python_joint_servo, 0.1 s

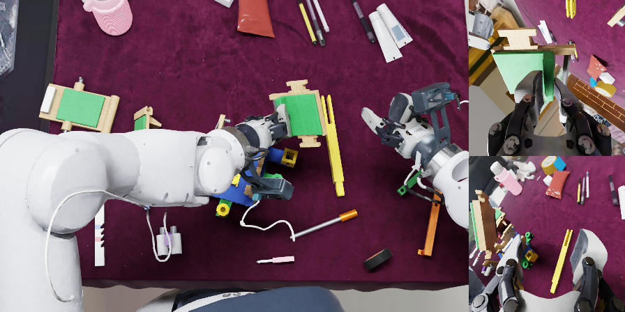R joints -21 -7 -6 -112 10 -5 2, 482 -235 235, 74 58 -35, 43 -80 -42, 69. L joints -31 -88 57 -108 82 11 -25, 457 -58 240, 53 -58 -61, 13 77 -62, 13. Camera 118 21 1326, 24 0 -97, 2 -100 0
right.servo_j([-0.364, -0.119, -0.109, -1.947, 0.179, -0.089, 0.041])
right.gripper.move(0.069)
left.servo_j([-0.545, -1.541, 1.001, -1.881, 1.439, 0.184, -0.429])
left.gripper.move(0.013)

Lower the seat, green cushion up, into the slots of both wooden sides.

right.servo_j([-0.337, -0.152, -0.094, -1.876, 0.161, -0.066, 0.114])
right.gripper.move(0.070)
left.servo_j([-0.535, -1.535, 0.940, -1.876, 1.236, 0.067, -0.409])
left.gripper.move(0.000)
